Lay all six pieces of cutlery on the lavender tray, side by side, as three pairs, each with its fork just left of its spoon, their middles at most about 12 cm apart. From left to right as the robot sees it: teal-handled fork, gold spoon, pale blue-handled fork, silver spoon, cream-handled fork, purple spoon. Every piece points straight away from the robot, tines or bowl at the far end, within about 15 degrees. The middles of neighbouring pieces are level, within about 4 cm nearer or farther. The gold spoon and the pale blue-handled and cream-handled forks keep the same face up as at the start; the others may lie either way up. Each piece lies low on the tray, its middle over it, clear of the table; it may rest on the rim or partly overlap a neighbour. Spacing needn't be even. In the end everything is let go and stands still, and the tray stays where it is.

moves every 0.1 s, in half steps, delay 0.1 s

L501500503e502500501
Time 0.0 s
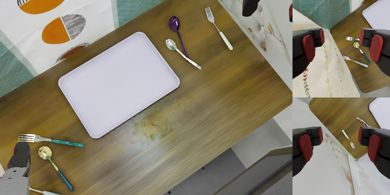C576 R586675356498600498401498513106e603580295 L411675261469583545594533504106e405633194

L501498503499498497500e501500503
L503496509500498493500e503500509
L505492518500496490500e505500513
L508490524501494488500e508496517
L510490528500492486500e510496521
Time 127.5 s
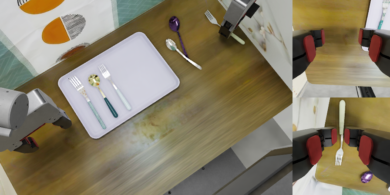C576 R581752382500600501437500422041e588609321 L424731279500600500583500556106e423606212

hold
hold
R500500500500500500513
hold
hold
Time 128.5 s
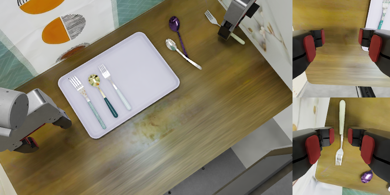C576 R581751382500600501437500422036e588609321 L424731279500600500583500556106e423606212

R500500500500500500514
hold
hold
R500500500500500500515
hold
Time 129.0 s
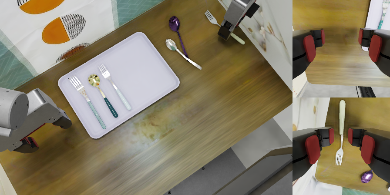C576 R581751382500600501437500422042e588609321 L424731279500600500583500556106e423606212

R500500500500500500510
R500500500500500500508
hold
R500500500500500500514
hold
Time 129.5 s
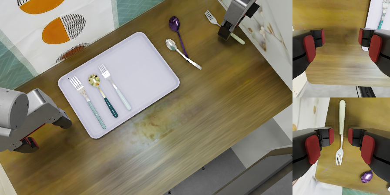C576 R581751382500600501437500422048e588609321 L424731279500600500583500556106e423606212

hold
R500500500500500500512
hold
R498500499500500500509
R500500500500500500508
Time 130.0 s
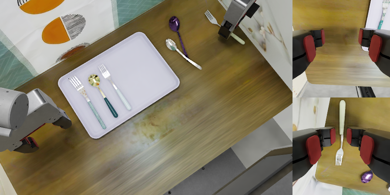C576 R581751382500600501437500422046e588609321 L424731279500600500583500556106e423606212

hold
R500500500500500500515
hold
hold
R500500500500500500513
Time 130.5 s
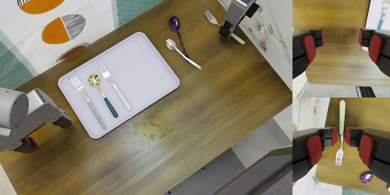C576 R581752382500600501437500422041e588609321 L424731279500600500583500556106e423606212

hold
R500500500500500500508
R500500500500500500508
hold
R500500500500500500514
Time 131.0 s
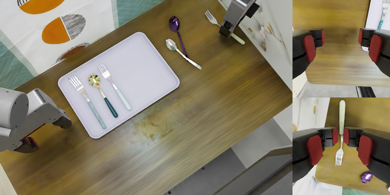C576 R581752382500600501437500422038e588609321 L424731279500600500583500556106e423606212

hold
hold
R500500500500500500515
hold
R500500500500500500508
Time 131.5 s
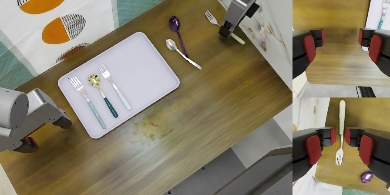C576 R581752382500600501437500422040e588609321 L424731279500600500583500556106e423606212

R500500500500500500509
hold
R500500500500500500510
hold
hold
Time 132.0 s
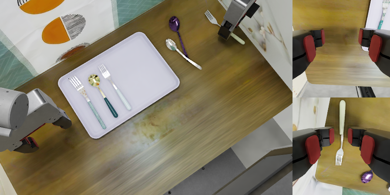C576 R581752382500600501437500422037e588609321 L424731279500600500583500556106e423606212

R501500498500500500512
hold
hold
R499500502500500500518
hold
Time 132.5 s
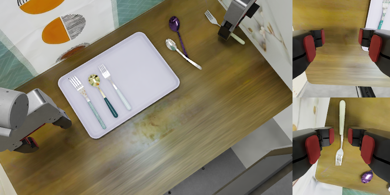C576 R581752382500600501437500422044e588609321 L424731279500600500583500556106e423606212

R500500500500500500508
R500500500500500500515
hold
R500500500500500500513
hold
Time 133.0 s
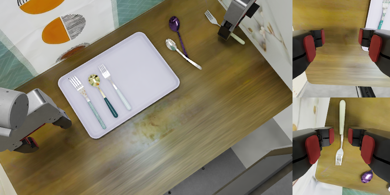C576 R581752382500600501437500422049e588609321 L424731279500600500583500556106e423606212

hold
R500500500500500500518
hold
R500500500500500500507
R498500499500500500506
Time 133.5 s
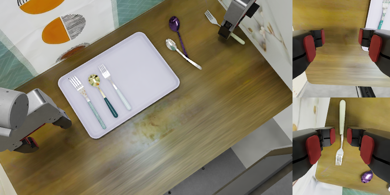C576 R581751382500600501437500422047e588609321 L424731279500600500583500556106e423606212

hold
R500500500500500500512
hold
hold
R500500500500500500511
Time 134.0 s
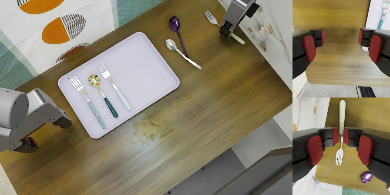C576 R581751382500600501437500422038e588609321 L424731279500600500583500556106e423606212

hold
hold
R500500500500500500514
hold
R500500500500500500509
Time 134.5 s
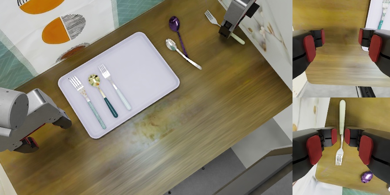C576 R581751382500600501437500422040e588609321 L424731279500600500583500556106e423606212

hold
hold
R501500498500500500515
hold
hold
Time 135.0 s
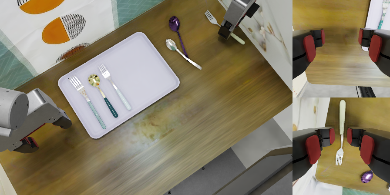C576 R581752382500600501437500422038e588609321 L424731279500600500583500556106e423606212

R500500500500500500515
hold
R500500500500500500506
R500500500500500500515
hold
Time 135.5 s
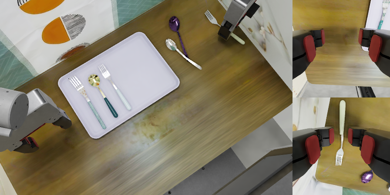C576 R581752382500600501437500422040e588609321 L424731279500600500583500556106e423606212

R500500500500500500512
hold
hold
R500500500500500500513
hold
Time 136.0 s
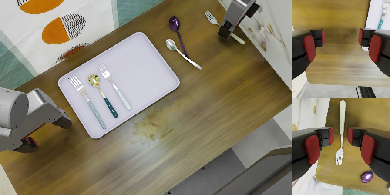C576 R581752382500600501437500422047e588609321 L424731279500600500583500556106e423606212

hold
R500500500500500500514
hold
R499500502500500500512
hold
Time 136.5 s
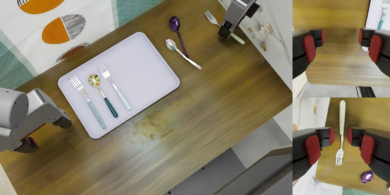C576 R581752382500600501437500422049e588609321 L424731279500600500583500556106e423606212

hold
R500500500500500500513
hold
hold
R500500500500500500516
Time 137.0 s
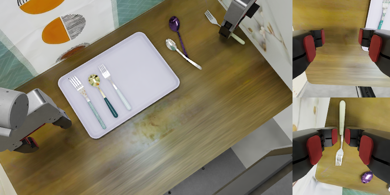C576 R581752382500600501437500422041e588609321 L424731279500600500583500556106e423606212

hold
R500500500500500500512
R500500500500500500505
hold
R500500500500500500515
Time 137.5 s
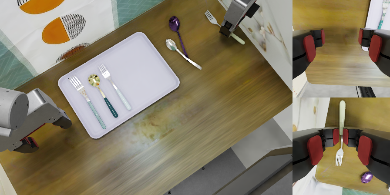C576 R581752382500600501437500422036e588609321 L424731279500600500583500556106e423606212

hold
hold
R500500500500500500514
hold
R500500500500500500509
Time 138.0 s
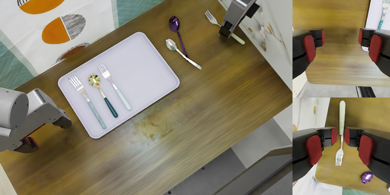C576 R581752382500600501437500422040e588609321 L424731279500600500583500556106e423606212

hold
hold
R500500500500500500514
hold
hold
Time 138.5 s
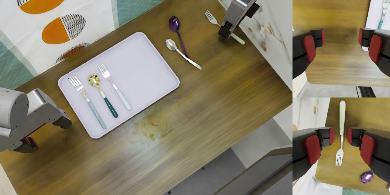C576 R581752382500600501437500422036e588609321 L424731279500600500583500556106e423606212

R500500500500500500512
hold
hold
R500500500500500500515
hold
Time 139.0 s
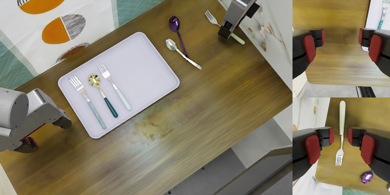C576 R581752382500600501437500422041e588609321 L424731279500600500583500556106e423606212

R500500500500500500510
hold
hold
R500500500500500500511
hold
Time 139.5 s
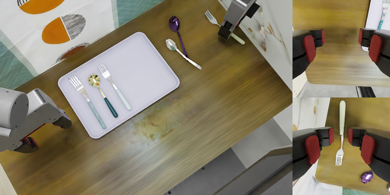C576 R581752382500600501437500422049e588609321 L424731279500600500583500556106e423606212

hold
R500500500500500500519
hold
R500500500500500500509
R500500500500500500506
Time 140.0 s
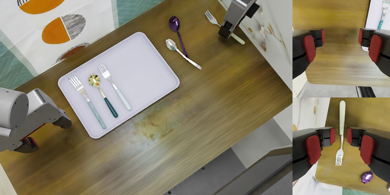C576 R581752382500600501437500422047e588609321 L424731279500600500583500556106e423606212

hold
R500502500500500500526
R497504501500500500509
R498504499
R498504499500502500513
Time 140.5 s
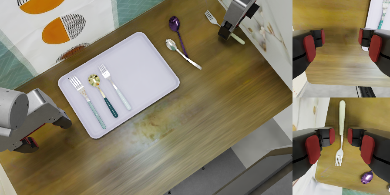C576 R581752382500600500437500422054e588609322 L424731279500600500583500556106e423606212

R500504500
R500506500500500500507
R500506500500500500508
R500504500
R500504500500500500512
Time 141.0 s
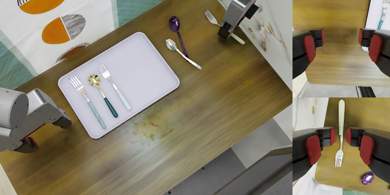C576 R581753381500600500436500423051e588610322 L424731279500600500583500556106e423606212

R500506500
hold
R500502500500500500516
hold
hold
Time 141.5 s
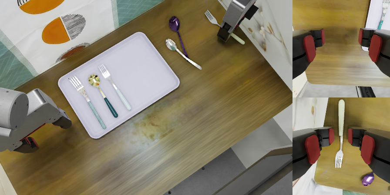C576 R581754381500600500436500423053e588610322 L424731279500600500583500556106e423606212

R500500500500500500507
hold
R500500500500500500507
hold
hold
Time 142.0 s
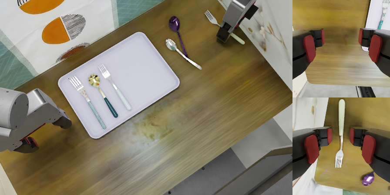C576 R581754381500600500436500423052e588610322 L424731279500600500583500556106e423606212

R500500500500500500509
hold
hold
R498500499500500500511
hold
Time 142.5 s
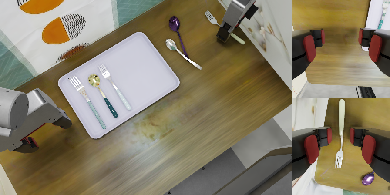C576 R581754382500600500436500423058e588610322 L424731279500600500583500556106e423606212

hold
R500500500500500500513
hold
hold
R500502500500500500510
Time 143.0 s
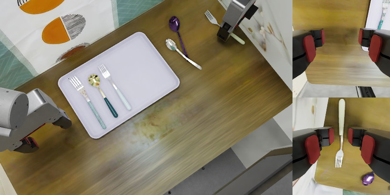C576 R581754382500600500436500423056e588610322 L424731279500600500583500556106e423606212

hold
R500500500500500500506
hold
hold
hold
